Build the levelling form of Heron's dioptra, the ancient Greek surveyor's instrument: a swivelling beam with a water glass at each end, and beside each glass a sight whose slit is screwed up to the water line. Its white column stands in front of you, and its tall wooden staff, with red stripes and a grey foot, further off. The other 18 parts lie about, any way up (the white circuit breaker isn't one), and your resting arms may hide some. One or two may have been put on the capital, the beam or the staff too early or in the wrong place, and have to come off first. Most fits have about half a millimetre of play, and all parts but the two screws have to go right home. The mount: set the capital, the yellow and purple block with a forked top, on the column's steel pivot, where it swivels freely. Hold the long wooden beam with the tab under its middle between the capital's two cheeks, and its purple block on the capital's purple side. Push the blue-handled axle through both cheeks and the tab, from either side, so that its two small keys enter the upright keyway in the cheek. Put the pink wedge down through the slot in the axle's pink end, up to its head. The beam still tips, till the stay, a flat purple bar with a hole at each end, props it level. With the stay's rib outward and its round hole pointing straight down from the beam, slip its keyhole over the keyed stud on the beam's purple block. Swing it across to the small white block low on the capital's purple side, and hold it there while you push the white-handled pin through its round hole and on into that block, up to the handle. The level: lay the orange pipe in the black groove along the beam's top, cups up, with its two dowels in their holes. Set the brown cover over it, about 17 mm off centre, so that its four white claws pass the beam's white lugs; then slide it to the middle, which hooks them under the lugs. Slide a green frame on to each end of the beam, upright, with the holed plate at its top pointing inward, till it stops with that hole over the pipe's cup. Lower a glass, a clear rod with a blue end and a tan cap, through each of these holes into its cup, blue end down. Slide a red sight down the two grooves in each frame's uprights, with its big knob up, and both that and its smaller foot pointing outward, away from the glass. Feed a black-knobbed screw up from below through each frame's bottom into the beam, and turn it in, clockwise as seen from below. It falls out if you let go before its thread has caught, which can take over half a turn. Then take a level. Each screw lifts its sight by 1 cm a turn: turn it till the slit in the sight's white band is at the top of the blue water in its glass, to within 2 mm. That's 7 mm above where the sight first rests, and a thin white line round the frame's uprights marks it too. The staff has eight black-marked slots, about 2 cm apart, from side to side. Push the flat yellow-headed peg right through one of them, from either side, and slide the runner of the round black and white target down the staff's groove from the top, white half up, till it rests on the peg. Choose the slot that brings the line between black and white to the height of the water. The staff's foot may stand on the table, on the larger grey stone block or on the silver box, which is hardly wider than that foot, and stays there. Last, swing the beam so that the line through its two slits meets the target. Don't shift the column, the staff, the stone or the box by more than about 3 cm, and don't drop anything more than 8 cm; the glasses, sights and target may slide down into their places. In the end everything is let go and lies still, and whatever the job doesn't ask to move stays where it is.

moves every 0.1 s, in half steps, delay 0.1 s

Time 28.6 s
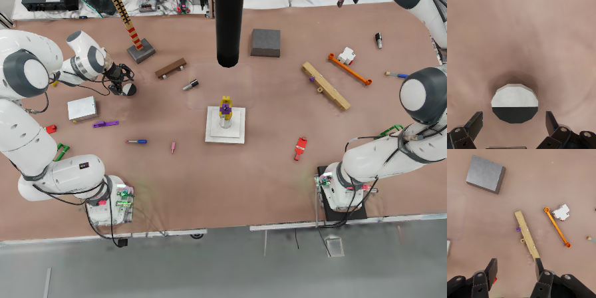C573 R607675438507600499594494534053e627620323 L380782418529595491527501596084e358636339

R404504378500422474500 L618402466482500461500
R409514382500422474500 L631404462481500459500
R413524388500420476500 L635400463481502457500
R413528394502420476500 L633396462483504455500
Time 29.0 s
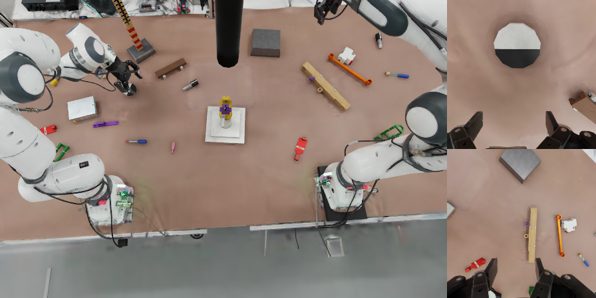C573 R587675422517598503571485569053e626618312 L397769412545587482527506596084e360632334

R414534400504420476500 L629390464485506455500
R414536404504420476500 L624384466485506455500
R414542406503418478500 L620378466487508455500
R414544408505418478500 L616374465487508455500
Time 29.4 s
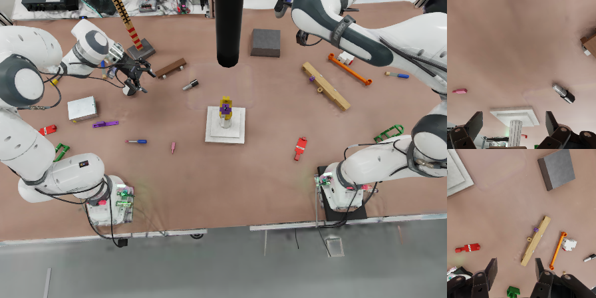C573 R570680406525596510536481591053e626618304 L418755406562573473532509595084e362630331

R413550412505418478500 L612368465489508455500
R415552412505418478500 L608366465491508455500
R415558416505418480500 L603360463491510455500
R415560418505420480500 L599358462493510455500
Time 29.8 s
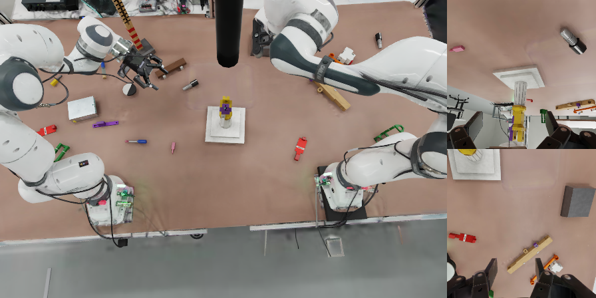C573 R553689392527594521493480598053e625618300 L437737399575556465538508592084e364629329

R417564421505420480500 L584364465493510457500
R415568422505420480500 L574372469494510462500
R411574426505420480500 L552398477498508470500
R406580428505420480500 L535422486499504478500
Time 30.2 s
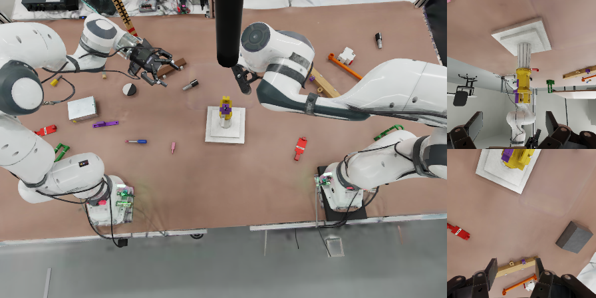C573 R538699378524592532453482586053e625618298 L451720393582539457544504589084e365627326

R404590432503420480500 L516448495501502484500
R400594431503420480500 L506464500501500490500
R402600434503422480500 L500472504501498492500
R402604434503424480500 L500472506501498492500
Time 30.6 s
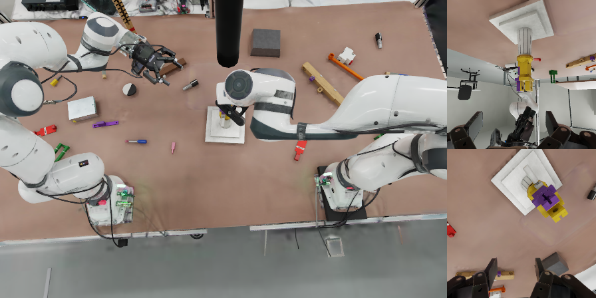C573 R523712366517589542421486560053e621619300 L454715391583534456546502589084e366627325

R404608436503426482500 L500474504501498492500
R404612436501428482500 L500474504500498494500
R412608442501436484500 L500480504
R419602449501442484500 L500486502
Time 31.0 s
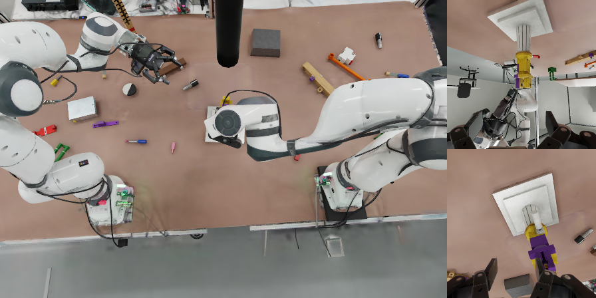C573 R509728355508587548404493527053e613620306 L454713392584532456546502589084e366627325

R436578464501456488500 L500492500
R448554475501466492500
R463526488500478496500
R474508496502486498500
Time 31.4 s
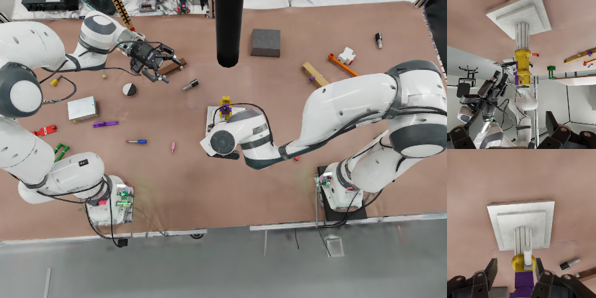C573 R502740348503587549400499507053e604623313 L454711392584532457546501589084e366626324

R482496501502492498500
R486494501504494500500
R488496501502494500500
R490498499502494500500
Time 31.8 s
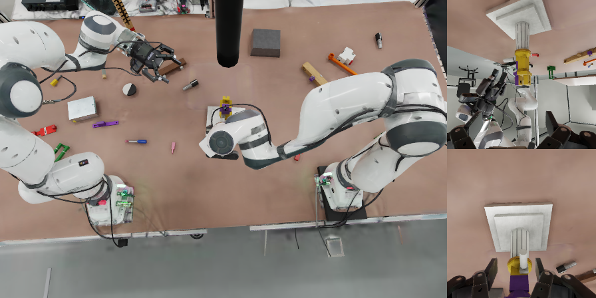C573 R500741348502587549400500504053e603624314 L454711392584532457546501589084e366626324

R490498499
R492500499
R494502500
R496502500
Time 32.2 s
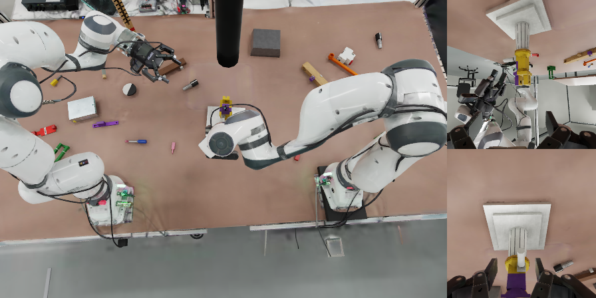C573 R499740348501587550400500502053e603624314 L454711392584532457546501589084e366626324

hold
hold
hold
hold
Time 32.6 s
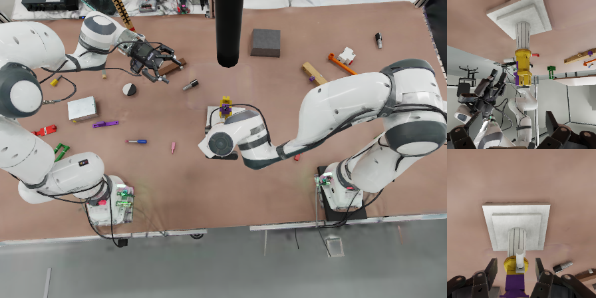C573 R499741348500587550400500502053e603624314 L454711392584532456546501589084e366626324

hold
R502502504
R499504508502502498500
R499512516
R497520522
R498526526502506498500
R498532530502508500500
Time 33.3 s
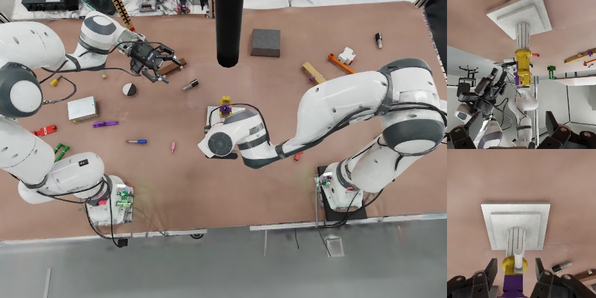C573 R498742349501586550400500500053e601625316 L454711392584532456546501589084e366626324

R500532526502508500500
R500532524500508500500
R501528520500506502500
R501526518500506502500
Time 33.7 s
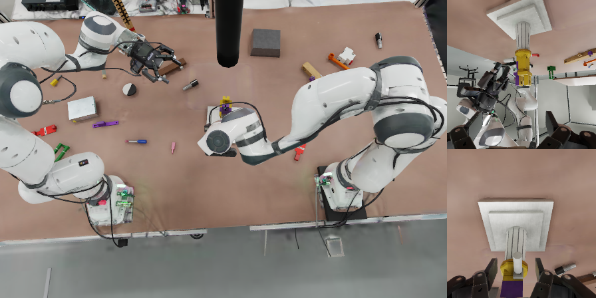C573 R498747353502586551400502502053e598626319 L454711392584532456546501589084e366626324

R501520516500506504500
R501518514502504504500
R501512510502504504500
R501508508
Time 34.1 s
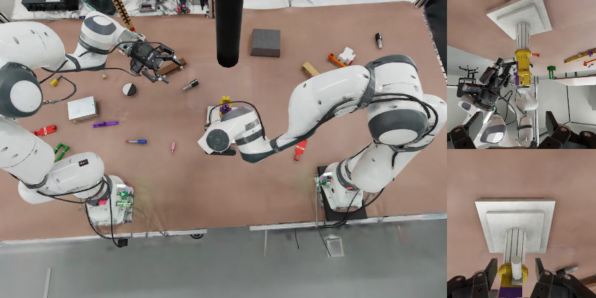C573 R498750355502586550400502502053e597628321 L454711392584532456546501589084e366626324

R502504506500506502500
R502502504500506504500
R502500504500506504500
R504500504500506502500
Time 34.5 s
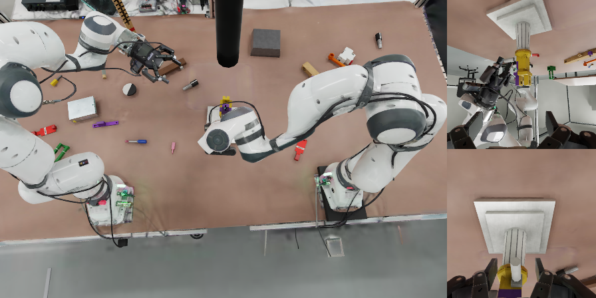C573 R498751355502586550400502502053e596628321 L454711392584532456546501589084e366626324

R504500504
R504500502
hold
hold
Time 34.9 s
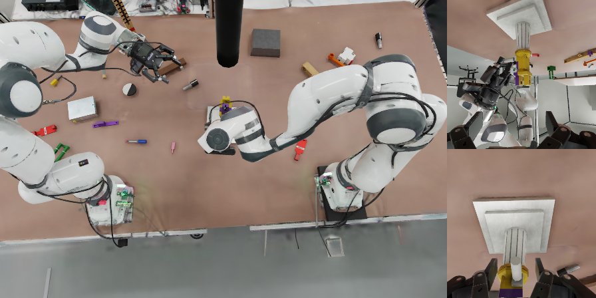C573 R498751356502586550400501504053e596628321 L454711392584532456546501589084e366626324

hold
R502500500500500500460
R502500500500500500460
R502500500500500500460
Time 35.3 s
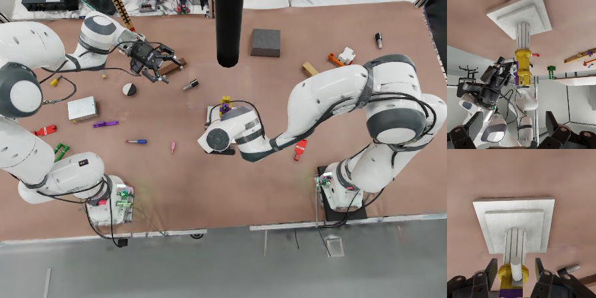C573 R498751356502586550400500504045e596628321 L454711392584532456546501589084e366626324

R502500500500500500462
R502500500500500500477
R502500500500500500486
R502500500500498500486
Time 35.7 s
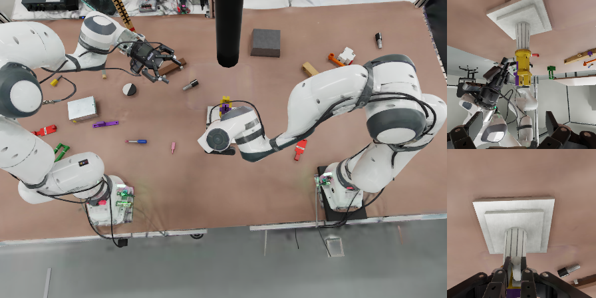C573 R498751356502586550400500504013e596628321 L454711392584532457546501589084e366626324

R502500500500498500486
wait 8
R502500498
R500500496
R501500490
R501500484
R499500478
R500500470
R500500466
R499500460
R499500460
R499500460
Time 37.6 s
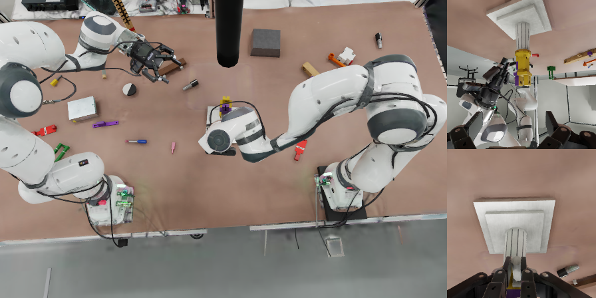C573 R498751355502586551400500503013e597628321 L454711392584532457545501589084e366626324

R498500464
R498500466
R498500470
R498500474
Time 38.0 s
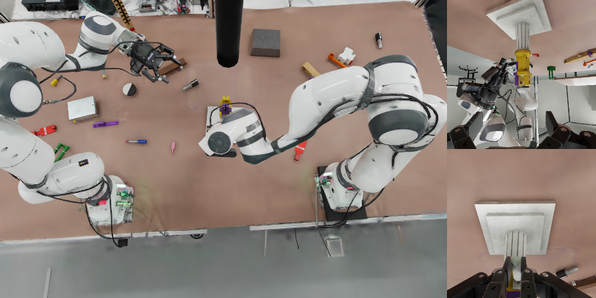C573 R498751353502586551400501502013e597627321 L454711392584532457545501589084e366626324

R497500478
R497498484
R499498490
R498498494
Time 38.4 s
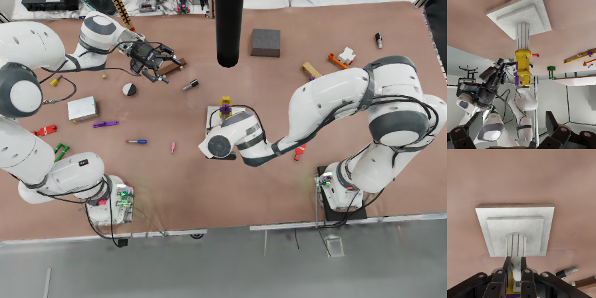C573 R498751351501586551400500502013e597627320 L454711392584532457545501589084e366626324

hold
R500498504
R500498506
R500498506
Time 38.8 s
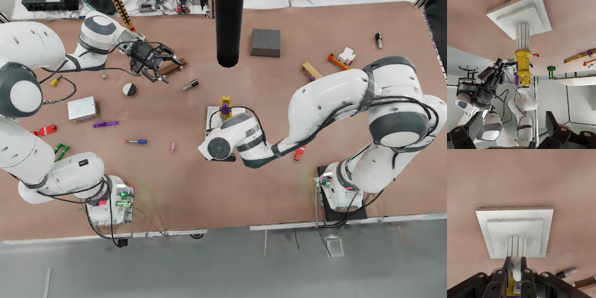C573 R498751349501586551400500503013e597627320 L454711392584532457545501589084e366626324

R502498506
R501498508
R501498508
R501498508
R501498508
R500498502
R500498494
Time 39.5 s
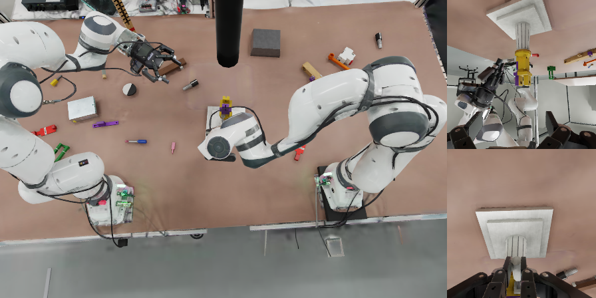C573 R498751349502586550400500504013e597627320 L454711392584532457546501589084e366626324

R500500472
R499500452
R506494440500504500490
R516488435500510500490
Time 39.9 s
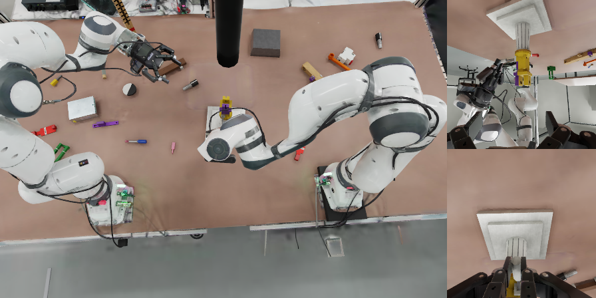C573 R498751347502587550400500503013e597627319 L454711392584532457546501589084e366626324

R542470463498524504490
R567452492498536506490
R596432528497548510490
R623420554497558512490
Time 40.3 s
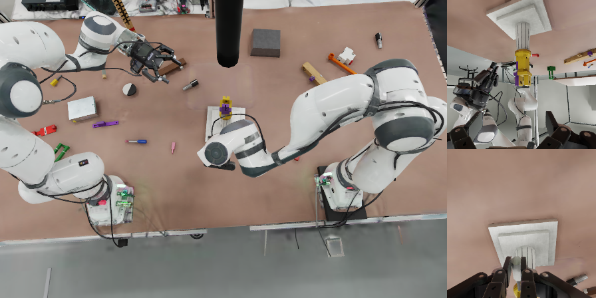C573 R502749340508589545401501515013e599626316 L454711392584532457546501589084e366626324

R640420571497566512490
R645426577497570512490
R643436577497574512490
R638448573497576512490
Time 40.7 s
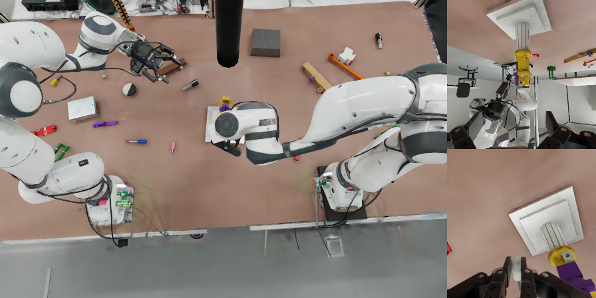C573 R519738349517592535412499547013e612620308 L454711392584532457546501589084e366626324

R628458568497580510490
R622468566497582510490
R612476561497584508490
R606480559497584508490
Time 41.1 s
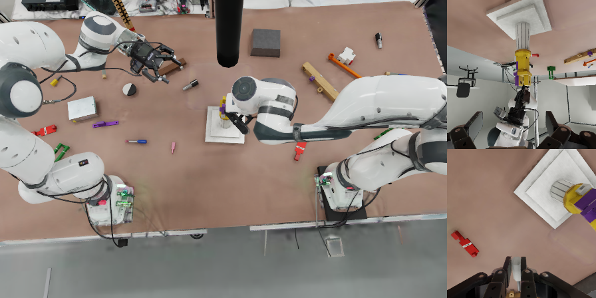C573 R536732360525595521438499578013e621619302 L454711392584532457546501589084e366626324

R601486557498584506490
R597488554498584506490
R591494550500586504490
R585496550500586504490
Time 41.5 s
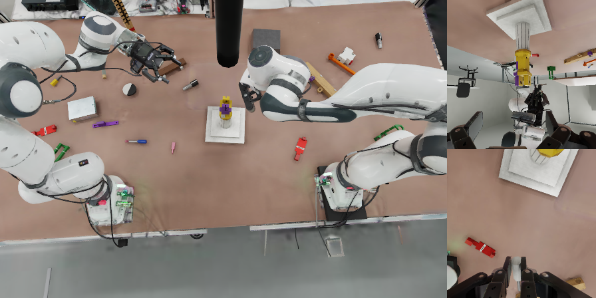C573 R550730370527596506475501597013e623618302 L454711392584532457546501589084e366626324

R577502547498586502490
R573504547498586502490
R565512546498586500490
R557518548496586498490
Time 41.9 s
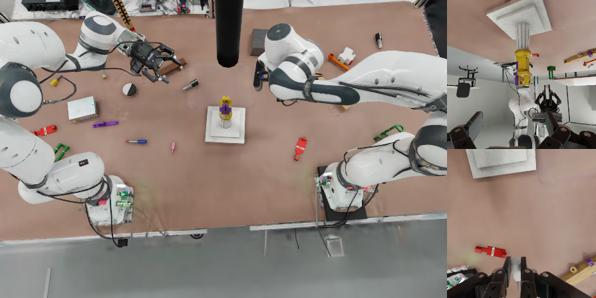C573 R561730377524597493518503598013e624618304 L454711392584532457546501589084e366626324

R547528549494586496490
R541536551492586495490
R533544554492586495490
R528550558490586495490
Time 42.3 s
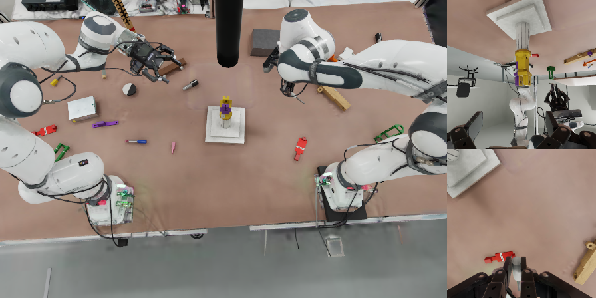C573 R569732384518597481557505582013e624618308 L454711392584532457545501589084e366626324

R524556560490586495490
R520562563492586495490
R516568565492586493490
R514572565492586493490
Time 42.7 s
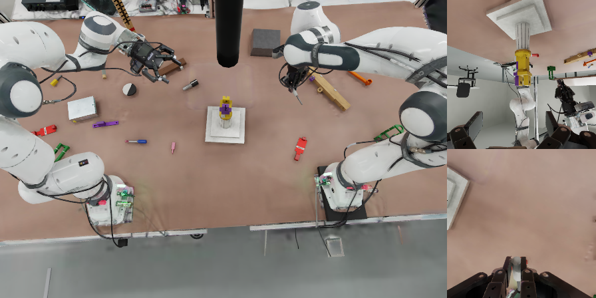C573 R574739391509595471586507550013e622620318 L454711392584532457545501589084e366626324

R510578565492586493490
R506584565490586493490
R502594564491586491490
R498602564489586491490
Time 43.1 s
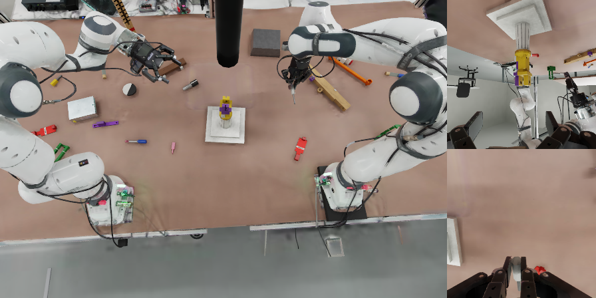C573 R576749399496594466599507509013e621622329 L454711392584532457545501589084e366626324

R492614564489584491490
R486626563488582493490
R482632557488574493490
R481634551488566493490
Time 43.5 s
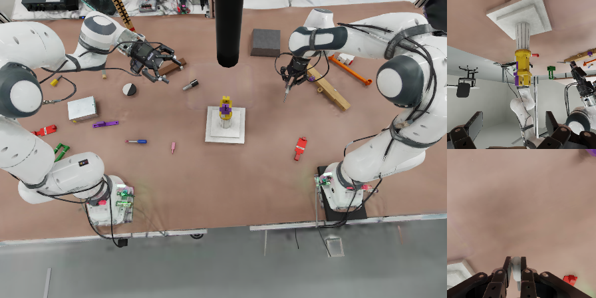C573 R574764407483592465594505467013e619628342 L454711392584532457546501589084e366626324

R485618539490548493490
R490602531494536494490
R495572522496522496490
R497548516498514496490
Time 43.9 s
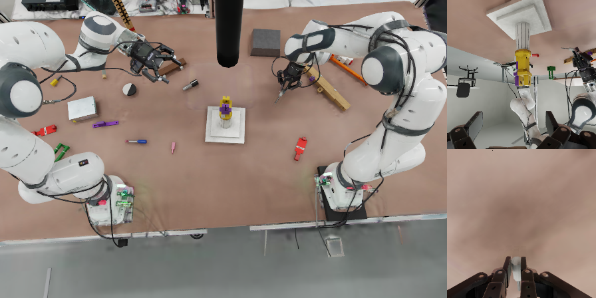C573 R572780412476591466584502446013e616636353 L454711392584532457545501589084e366626324

R499526510498508496490
R499514508500508496490
R502510506500506496490
R502512504500506496490
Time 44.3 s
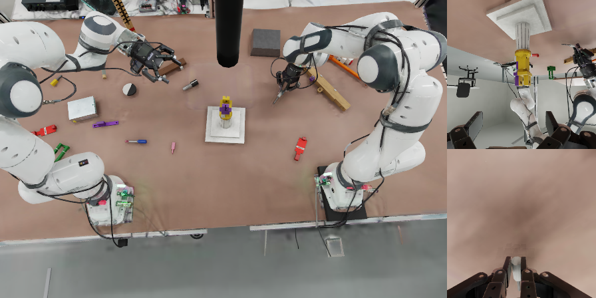C573 R572784413476591466583501444013e616638356 L454711392584532457545501589084e366626324

R502512502500506496490
R502512502500506496490
R502512502
R502512500
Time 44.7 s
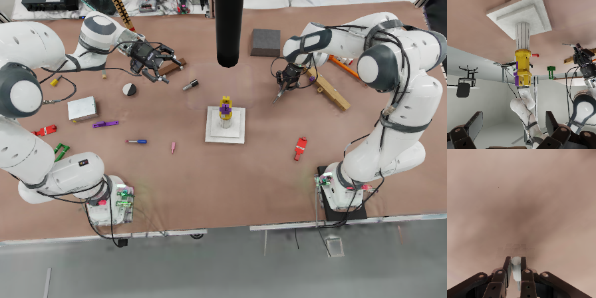C573 R572784414476591466582501442013e616638356 L454711392584532457545501589084e366626324

R502508498
R502504498
hold
hold
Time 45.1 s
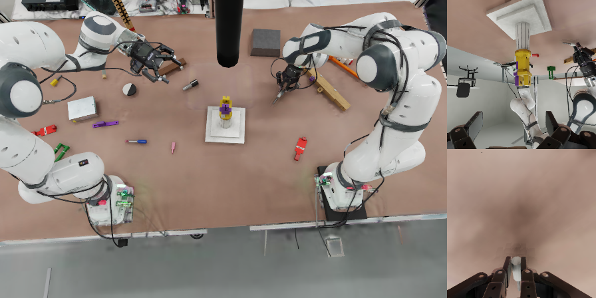C573 R572785413476591467581500441013e615639357 L454711392584532457545501589084e366626324

hold
R500502500
R500506500
R500510500
R500514500
R500516498
R500518498
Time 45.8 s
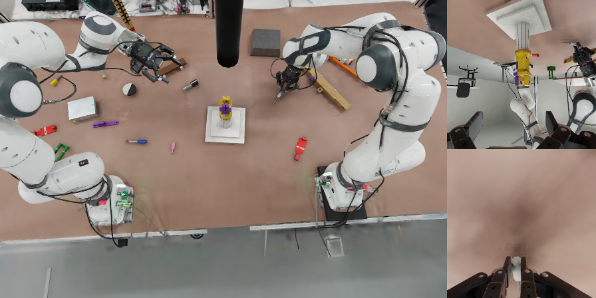C573 R572786414476591467581500441013e615639357 L454711392584532457545501589084e366626324

R500514500
R500510500
R500506502
hold
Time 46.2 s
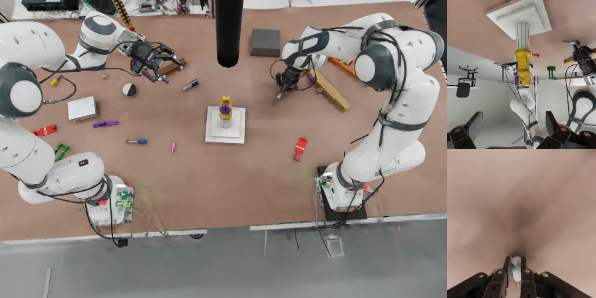C573 R572788413476591467581500441013e615640358 L454711392584532457545501589084e366626324

hold
hold
R500502502500498500526
R500502502500498500526
R500502500500498500526
